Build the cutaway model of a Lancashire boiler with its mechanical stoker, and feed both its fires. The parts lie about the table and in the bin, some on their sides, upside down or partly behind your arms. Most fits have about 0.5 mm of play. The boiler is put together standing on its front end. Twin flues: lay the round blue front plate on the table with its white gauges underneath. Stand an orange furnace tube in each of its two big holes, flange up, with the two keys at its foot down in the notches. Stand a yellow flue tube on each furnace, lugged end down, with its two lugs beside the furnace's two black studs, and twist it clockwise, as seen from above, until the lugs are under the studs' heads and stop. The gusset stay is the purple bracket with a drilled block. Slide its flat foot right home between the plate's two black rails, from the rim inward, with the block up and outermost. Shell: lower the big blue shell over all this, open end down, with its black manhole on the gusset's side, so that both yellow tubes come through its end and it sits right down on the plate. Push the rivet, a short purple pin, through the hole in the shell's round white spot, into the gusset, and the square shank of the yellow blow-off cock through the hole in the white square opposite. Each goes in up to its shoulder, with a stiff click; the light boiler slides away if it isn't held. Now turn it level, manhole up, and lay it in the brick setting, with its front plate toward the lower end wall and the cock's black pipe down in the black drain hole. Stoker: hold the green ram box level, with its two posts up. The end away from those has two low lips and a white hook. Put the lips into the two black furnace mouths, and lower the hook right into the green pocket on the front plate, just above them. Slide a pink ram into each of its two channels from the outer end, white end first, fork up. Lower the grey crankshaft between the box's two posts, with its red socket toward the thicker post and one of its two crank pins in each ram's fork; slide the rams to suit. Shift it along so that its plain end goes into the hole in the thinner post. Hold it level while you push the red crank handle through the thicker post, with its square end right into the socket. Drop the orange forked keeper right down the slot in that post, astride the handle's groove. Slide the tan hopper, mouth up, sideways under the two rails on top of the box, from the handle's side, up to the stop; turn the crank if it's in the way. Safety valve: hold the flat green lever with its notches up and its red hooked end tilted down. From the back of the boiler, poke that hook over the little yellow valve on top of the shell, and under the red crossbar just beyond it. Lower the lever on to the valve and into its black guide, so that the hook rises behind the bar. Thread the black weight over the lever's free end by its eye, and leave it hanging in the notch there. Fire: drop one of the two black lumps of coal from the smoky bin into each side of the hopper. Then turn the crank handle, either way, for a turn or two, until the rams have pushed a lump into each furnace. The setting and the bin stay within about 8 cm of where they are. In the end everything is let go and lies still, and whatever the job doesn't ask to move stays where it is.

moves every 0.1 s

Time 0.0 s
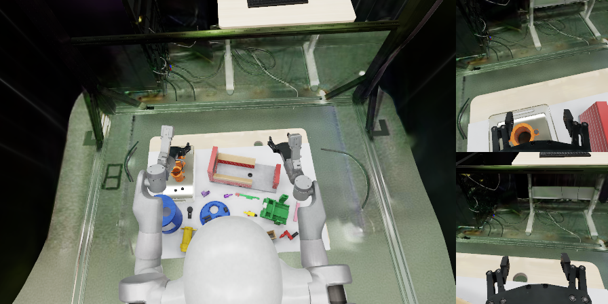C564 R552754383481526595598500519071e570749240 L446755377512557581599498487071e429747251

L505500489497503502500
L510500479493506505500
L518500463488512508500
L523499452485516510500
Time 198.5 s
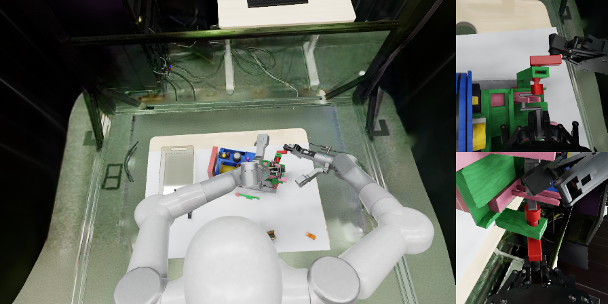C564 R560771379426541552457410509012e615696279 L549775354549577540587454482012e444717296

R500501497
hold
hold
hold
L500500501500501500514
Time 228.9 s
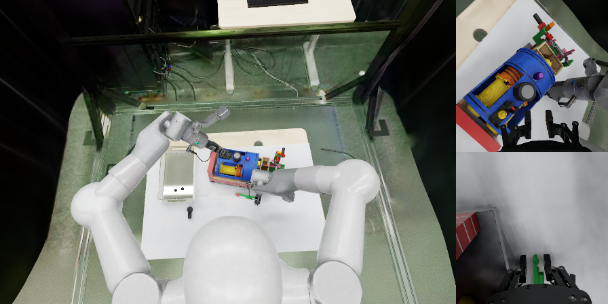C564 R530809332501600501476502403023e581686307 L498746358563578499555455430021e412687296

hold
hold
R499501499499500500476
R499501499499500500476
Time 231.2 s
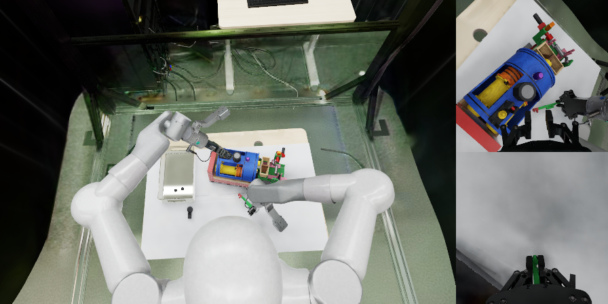C564 R526800316501600500424501435007e591689302 L498746358563578499555455430021e412687296

R485500481500528501494
R483500485500528501494
R481500487500528500494
R480500489500528500494
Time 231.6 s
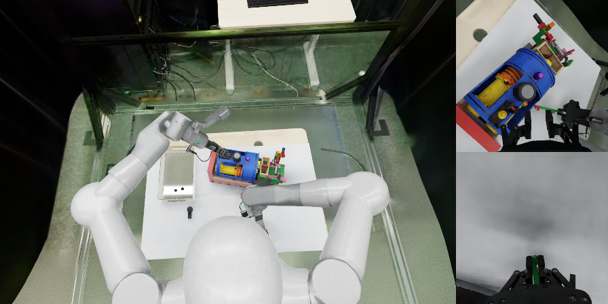C564 R520800311502600500404502471007e589694302 L498746358563578499555455430021e412687296

R479500488500528501494
R479500491500529501494
R478500492499529501494
R475500498499529501494
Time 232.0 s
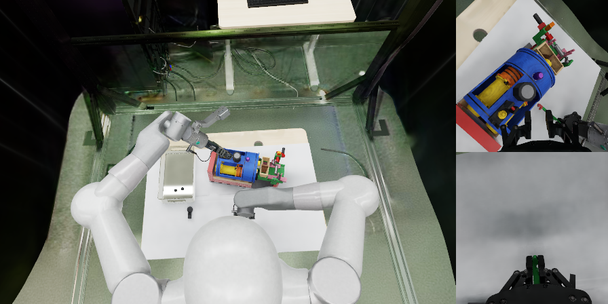C564 R512800308501600500401501514007e585700302 L498746358563578499555455430021e412687296

R473501503500528501494e477506508
R470501508500528500494e472504509
R471501514501528499494
R471502513500527500494
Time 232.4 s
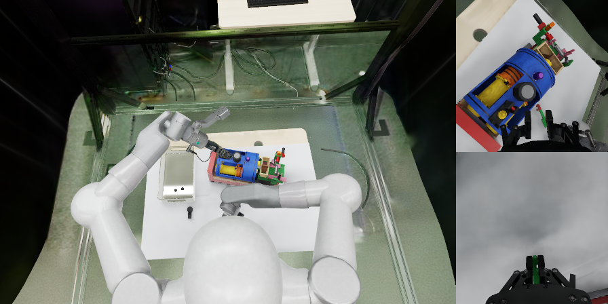C564 R501801311501600500415501553007e575704304 L498746358563578499555455430021e412687296

R473503509500525501494
R482510506500516501494e480505502
R489517502500508501494e484502502
R499512504501503499494
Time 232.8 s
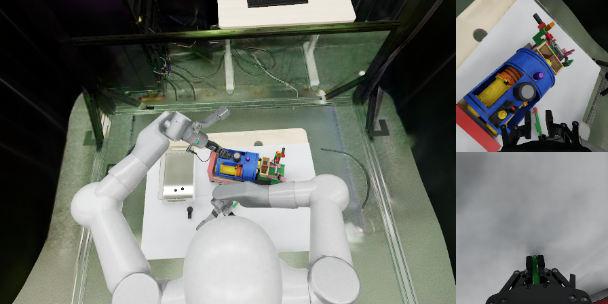C564 R495805314500600500427500568007e569707304 L498746358563578499555455430021e412687296

R500504501
hold
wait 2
R500504499
R500506499
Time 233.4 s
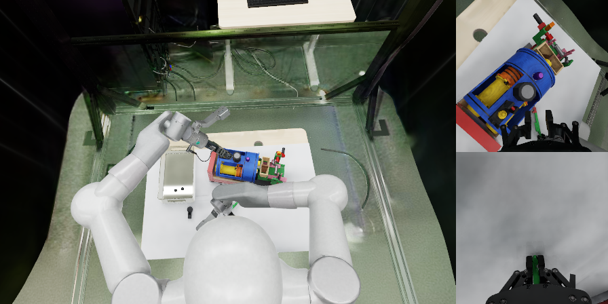C564 R495806314500600500428500569007e568707304 L498746358563578499555455430021e412687296

R500508499
R499508499
R499505500
Re497496502
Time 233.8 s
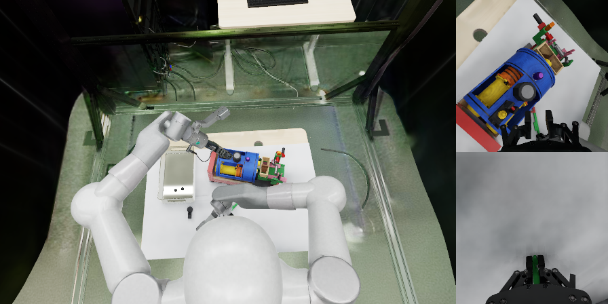C564 R495809313500600499428500569007e567708304 L498746358563578499555455430021e412687296

Re498496502
hold
hold
hold
R501500501500500500515
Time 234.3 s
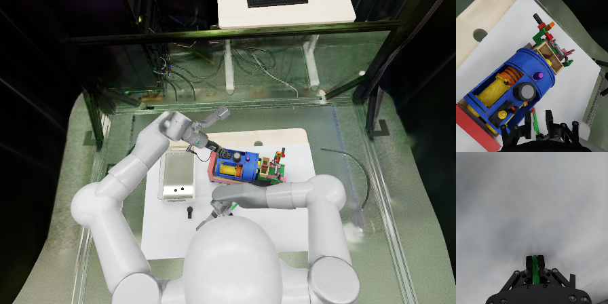C564 R495809313500600500428500569008e567708304 L498746358563578499555455430021e412687296

R501500500500500500515
R500500500500500500513
hold
hold
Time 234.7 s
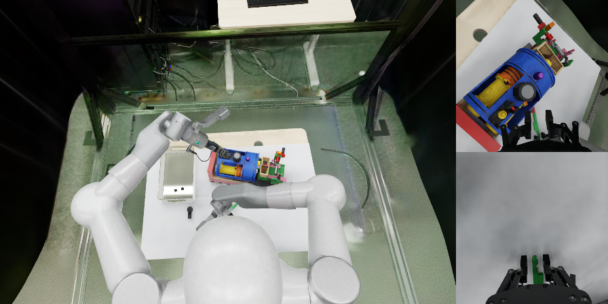C564 R495809313500600500427500569021e567707304 L498746358563578499555455430021e412687296

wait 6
R500490500 L500500500500500500506
R500481500 L500500500500500500506
R502477506500501501500
R506478509500502501500 Le500489501
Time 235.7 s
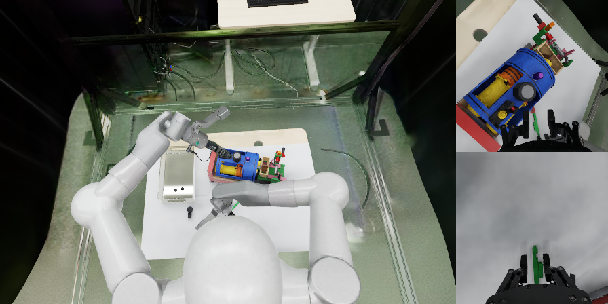C564 R496803314500600499428501569021e569704305 L498746358563577499555454430026e412686296

R512484515500504502500 Le500486501
R516488519499505503500e518485501 L498501502
R519491523499506503500e519485500 L499500501
R521492527500506503500
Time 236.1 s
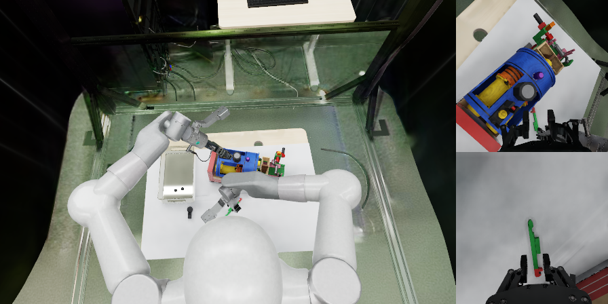C564 R502798321496600498433499574021e576699305 L498746358563578499555455430026e412683296

R522493525500506503500
R521492525500507503500 Le501488501
R520490524499508504500 Le501486501
R520490524499509505500
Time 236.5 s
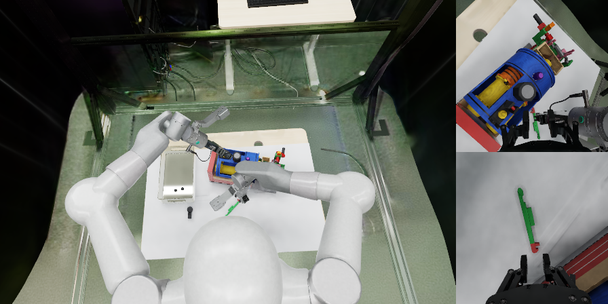C564 R510795330491600497440497580021e584697303 L498746358563578499555455430026e412680296

R520486523499511506500
R519483520499512507500
R518481519499513507500
R519481520499513506500 Le502490501
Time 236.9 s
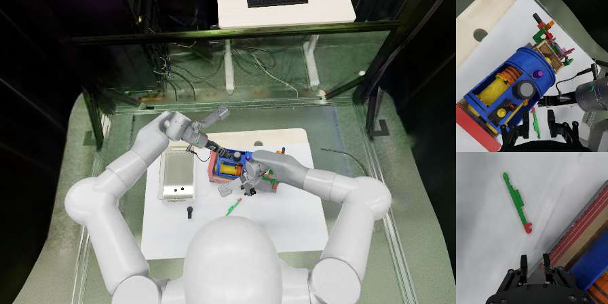C564 R516789336481598495454496588021e593695299 L498746358563577499555454430026e412679297

R521480526500514505500 Le502489501
R521478530500514505500
R520476531501514505500
R520476531501513505500
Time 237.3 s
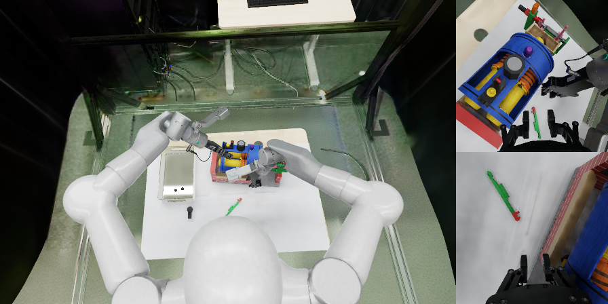C564 R521780343472596495469496595021e599693296 L498746358563578500555455430026e413677297

R520477531501512504500
R520478532501512504500
R520479531500512503500 Le502492501
R521480528500512503500e506488498 Le502490501
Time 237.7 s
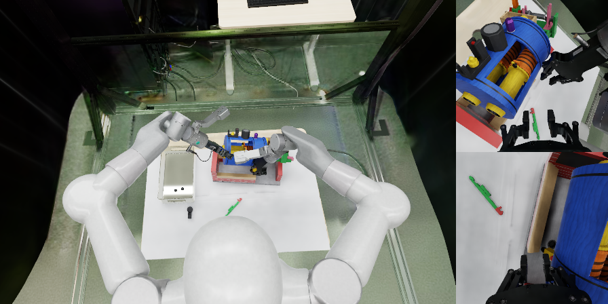C564 R526771353465594499483495598021e602691295 L498746358563577499555455430026e412676297

R519481525500512503500e505489498 L499511493501499504500
R516480523499510504500 L499521485502499506500
R512476520499510506500 L499537471503499509500
R512473520499511506500 L499548463504498511500
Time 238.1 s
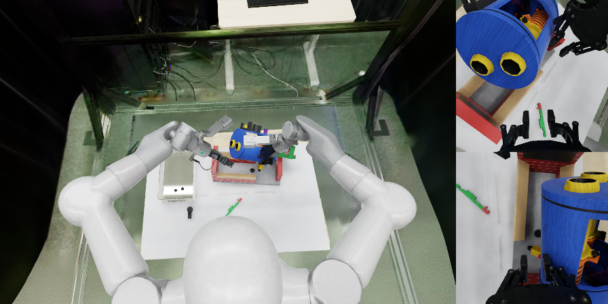C564 R532763361460591502498497600021e604688293 L498756352555584505561465429026e410677295

R514469513498514507500 L500555455503498513500
R514465507498517508500 L500557455503497514500
R511472494499515507500 L500557453504498514500
R505480483499511506500 L500557452504498514500e505532500
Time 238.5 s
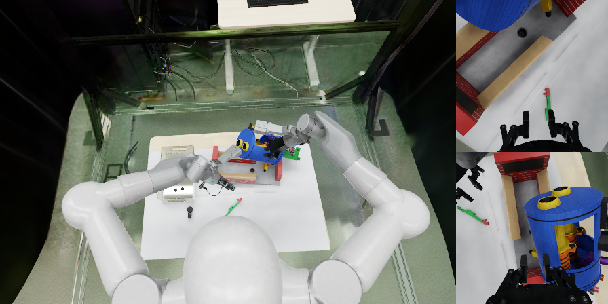C564 R537751362452587509519500598021e610686288 L497778336536592514570484431026e410685295

R502492485499505503500 L501556453503498513500e510537501
R501498495 L503555453502498512500
L502543462502499510500
L502533470501500507500
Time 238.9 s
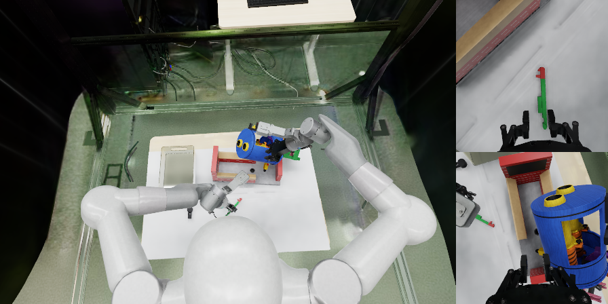C564 R537750359451586510522501598021e613686285 L497797321520596520574498432026e415696296

L501517486501500504500
L500507493
hold
hold
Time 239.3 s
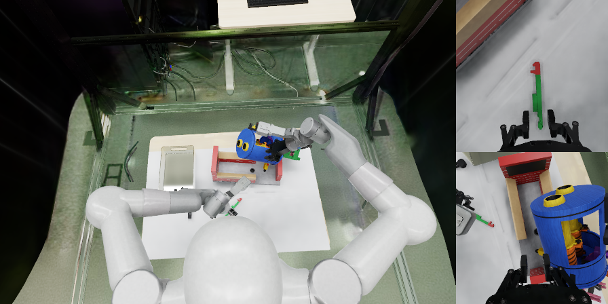C564 R537750359451586510522501598021e613686285 L497800319518596520574500432026e417699296

hold
L501507501
L502513502
L503514501
L502511501
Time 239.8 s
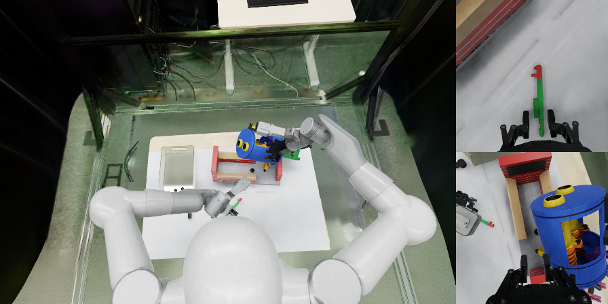C564 R537750359451586510522501598021e613686285 L498804320518596520574501432026e418701296

L502509500
L501509500
L502509500
L502508501
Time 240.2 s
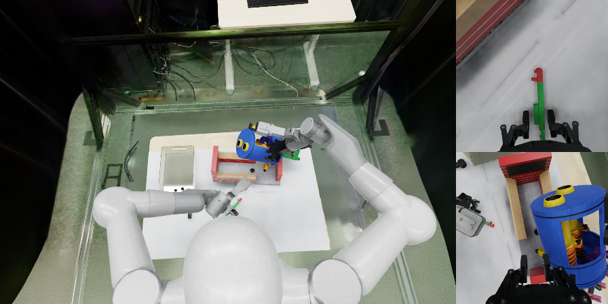C564 R537750359451586510522501598021e613686285 L499807320518596520574501433026e420703296

L502508500
L501505499
L500502499
hold
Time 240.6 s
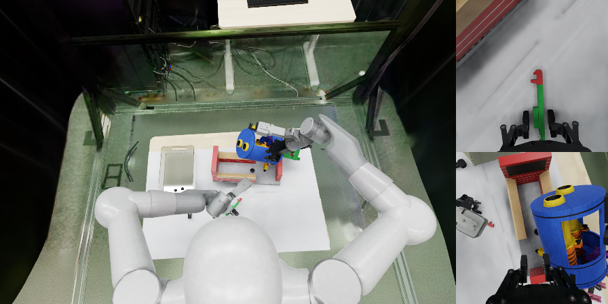C564 R537750359451586510522501598021e613686285 L499809320518596520574501432026e421703296

hold
L500501500499500500474
L500501500499500500474
L500500499500500500485
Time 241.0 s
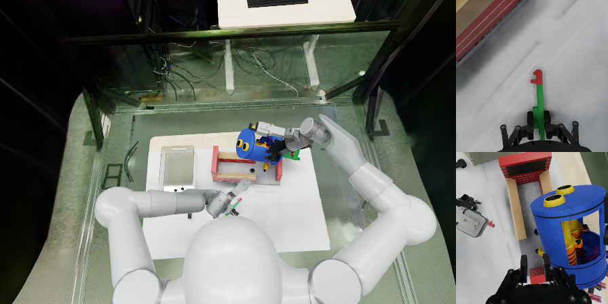C564 R537750359451586510522501598021e613686285 L499809321518596520574500432015e421703296

L500500499500500500487
L500500499500500500487
L499500500500500500487
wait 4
L500490499
L500479499
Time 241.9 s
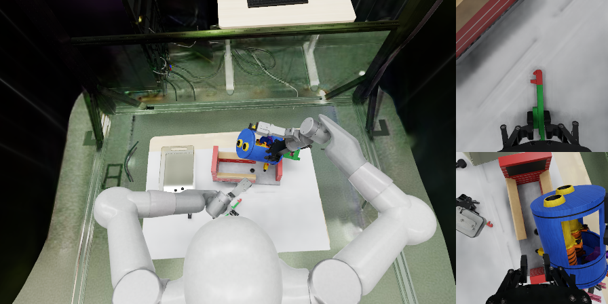C564 R537750359451586510522501598021e613686285 L499807319518597519574500432015e420702296

L496472505502501500490
L491472508504502501490
L474470515508506505490
L462466521511510508490
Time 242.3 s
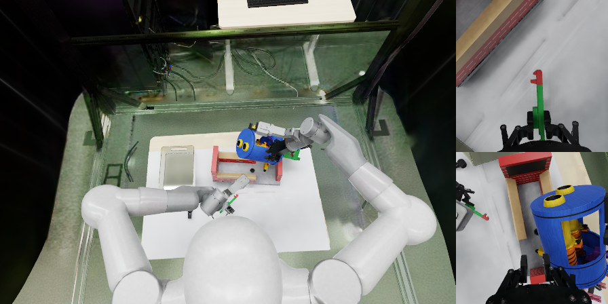C564 R537750359451586510522501598021e613686285 L492795323515596525569508428015e413695295

L452463527514511510490e467473486
L450461527515512510490e465474481
L451461526517514511490
L453462527519515513490
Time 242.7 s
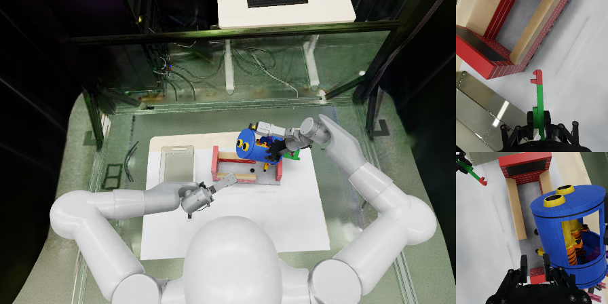C564 R537750359451586510522501598021e613686285 L472780334507589545550536421015e401683289

L461467524519516514490
L467471523520517514490
L473475520520518514490
L475478518520517515490
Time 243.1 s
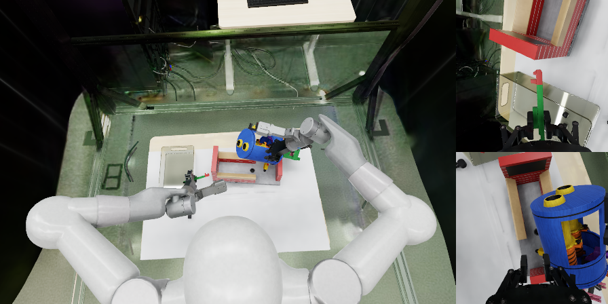C564 R537750359451586510522501598021e613686285 L459769344504573568519567428015e395674282

L477478519520517515490e487492484
L477477520520517514490e485495481
L475474524519516514490
L475470529519516514490
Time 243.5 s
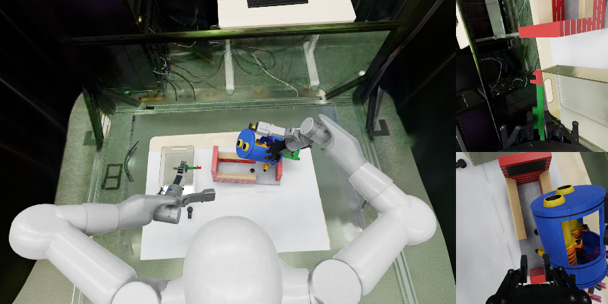C564 R537750359451586510522501598021e613686285 L451758354512552585486585450014e390670276

L476461540518514513490e489488481
L477458546515511511490e489492481
L502461541517512510490
L526468533519514512490
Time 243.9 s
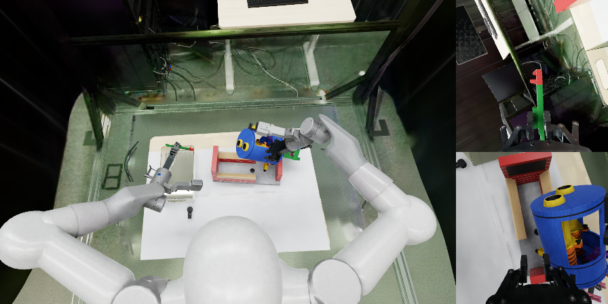C564 R537750359451586510522501598021e613686285 L448742370522533592464590476014e389667274

L553489512518516513490
L563504497518516513490e521530531
L562514488514514510490e518538525
L549516490510509507490
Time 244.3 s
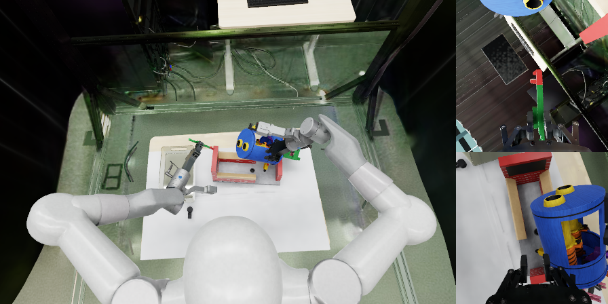C564 R537750359451586510522501598021e613686285 L471742370536516592446584507014e397675285

L535517493505506504490
L524518496502503501490e509525508
L509511499e501519500
L502505499
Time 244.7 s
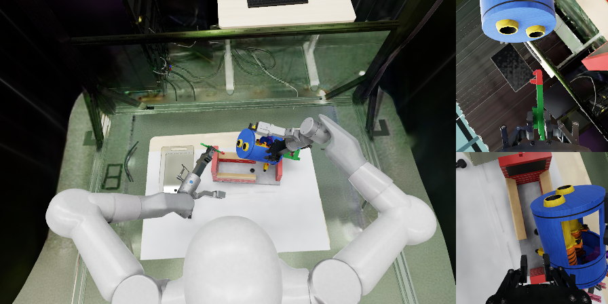C564 R537750359451586510522501598021e613686285 L479747368540514591445583512014e401682289

hold
hold
hold
R501500504499505502519 L489499495
R502500509497510503519 L478500489
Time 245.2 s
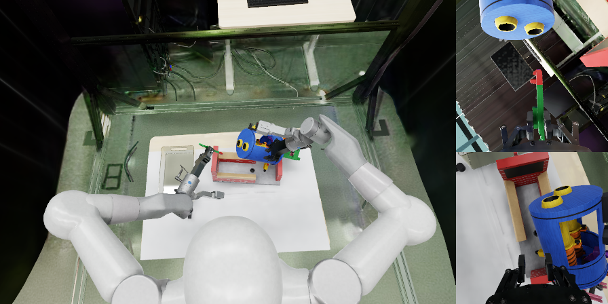C564 R537750360450586511526503596032e613686285 L476747367540514591445583512014e399682286

R504501513495515505513 L466500482
R504502517494517506500 L459499478e464502459
R504503517493518506500 L462500481e465506457
R503502517494518505500 L465502485
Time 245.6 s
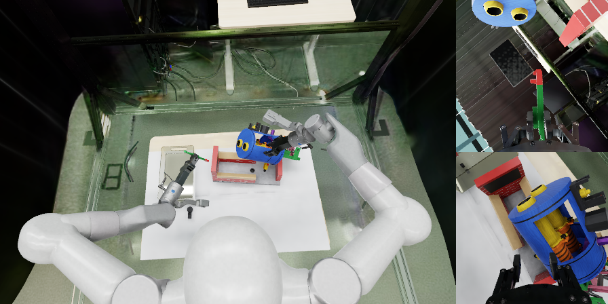C564 R539750367447583517549513586040e612690285 L462747359540513591445582512015e388682274

R503502517494518506500 L484500491
R503502517494518506500 L494500497
R504502517493519506500 L501498500e495509489
R503502516493518506500 L501498500e494512487
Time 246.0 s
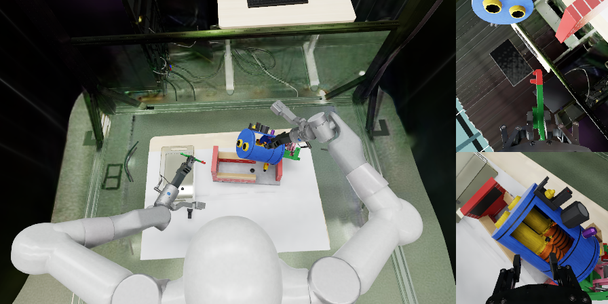C564 R541751374446580524568526568040e610695285 L460747358540513591445582512015e385683269

R503502517494518506500 L498501500
R503502517494518506500
R502502516494518506500e494509503
R502503516494518506500e495505504 Le497507493
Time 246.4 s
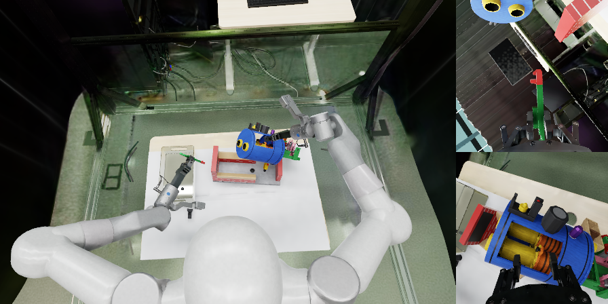C564 R542751380446578532581537545040e607700286 L460747358540513591445583512015e384685267

R505503518494518505500 Le497508492
R504501518494518506500
R503501517494519507500
R503502518494519507500e495500505
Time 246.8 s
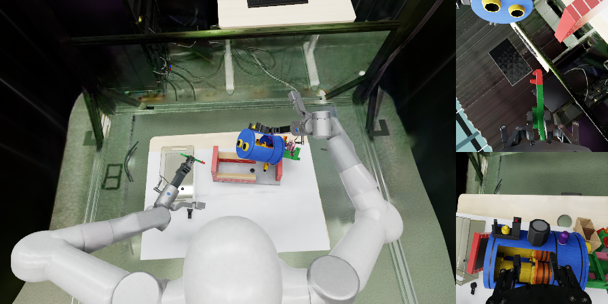C564 R543752387449577539586548518040e605703288 L460747358540513591445583512015e383687265

R502502515494515505500e497495506
R504502513496512502500
R501499508498507502500
R500500502 Le499504496
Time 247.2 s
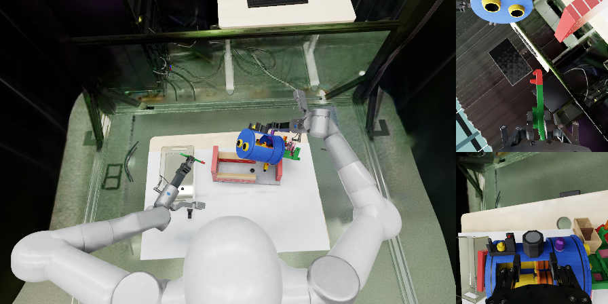C564 R544752391452577542586552504040e604702289 L460747358540513591445583512015e383687265

Le499504496
hold
hold
hold
R497504502506503500500
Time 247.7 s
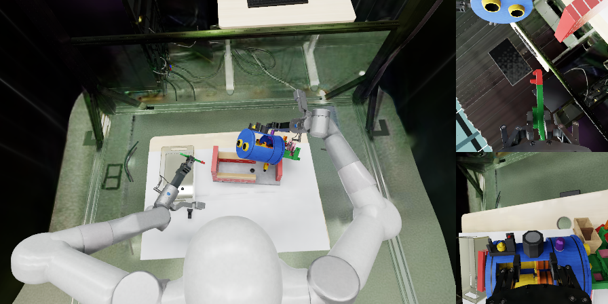C564 R544752392452576544585552503040e604703288 L460747358540513591445583512015e383688264

R494508503511506500500
R493514498512507500500
R493514498512507500500
R492515500509505500500
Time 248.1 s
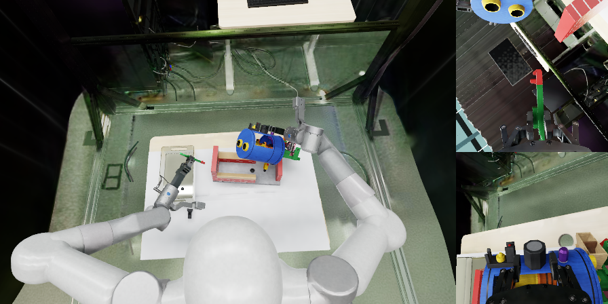C564 R542756393458567561586551504040e607707283 L460747358540513591445583512015e383688264

R492514503506503501500
R494509503
R495508502
R497507505
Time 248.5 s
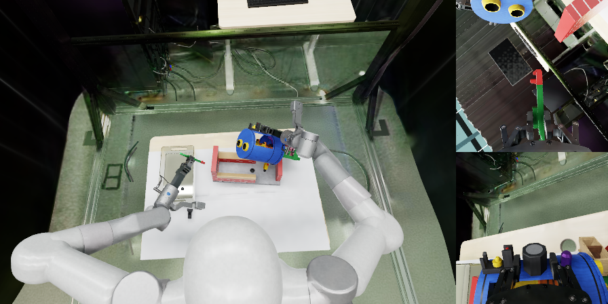C564 R540759395458564564585552504040e606710282 L460747358540513591445583512015e383688264

R496507505
R497503503
R497502503
R497504505
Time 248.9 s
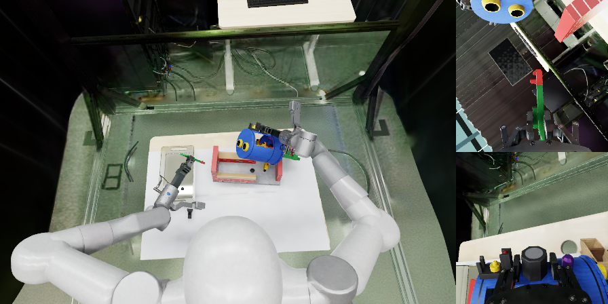C564 R539761396458564564585552504040e604711283 L460747358540513591445583512015e383688264

R496505505
R496504504
R498502503
hold
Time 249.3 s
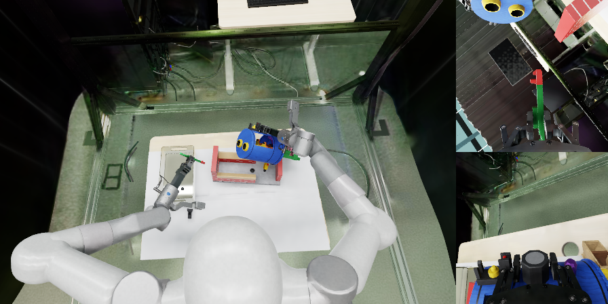C564 R538762398458564564585552504040e603711284 L460747358540513591445583512015e383688264

hold
hold
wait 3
R499500500500500500460
R499500500500500500460
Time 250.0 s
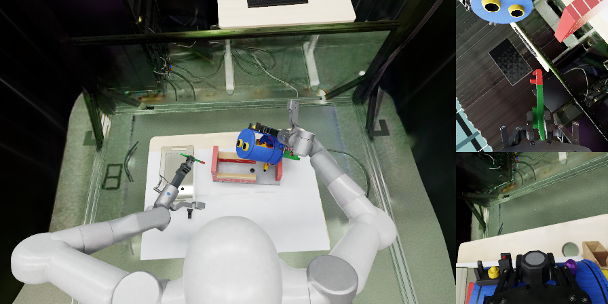C564 R538763398458564564585552504033e603711284 L460747358540513591445583512015e383688264

R500500500500500500467
R500500500500500500467
R500500500500500500467
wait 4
R498496498502501499490
R496492496503501498490
R495489495504501498490
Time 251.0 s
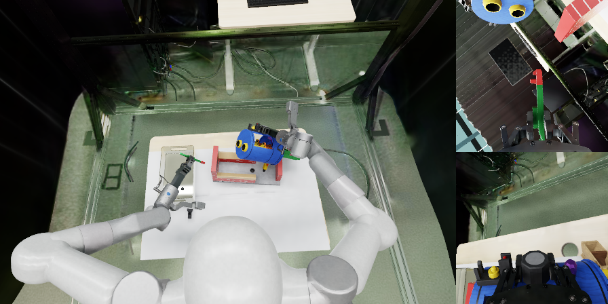C564 R537762397460564566587550504034e603711284 L460747358540513591445583512015e383688264

R495487496505501498490
R495486497505502498490
R495486497505502498490
R494485497506502498490
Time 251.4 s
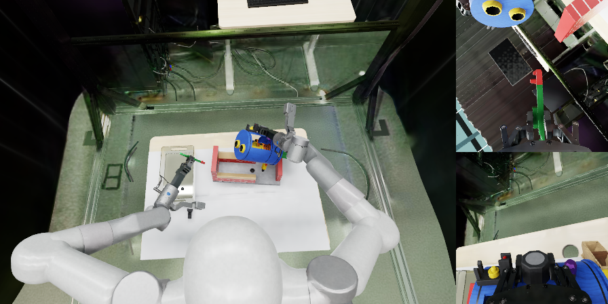C564 R535758395465561571589546505034e604712282 L460747358540513591445583512015e383688264

R495485496506502498490
R494486496505501498490
R495486496506502498490
R495486496507502497490
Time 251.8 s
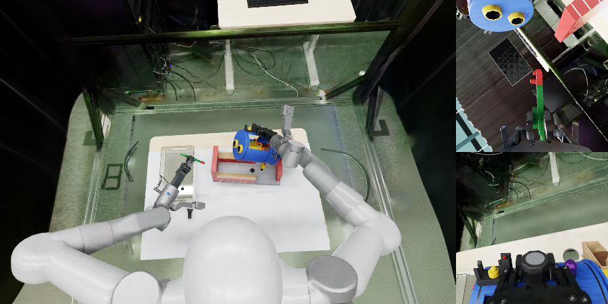C564 R533755393469557576591542505034e605713281 L460747358540513591445583512015e383688264

R494487495506502497490
R493489495506502497490
R492490495507502497490
R493493496505501499490
